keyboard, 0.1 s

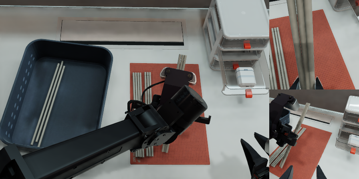R 259 641 248, -41 33 85, 90 1 44, 27. L 127 751 380, 24 72 65, 96 -9 -25, 17. Camera 861, 4 87 49, 100 -5 0

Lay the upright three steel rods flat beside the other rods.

L> a2 f3 k1 q1 j1 x17
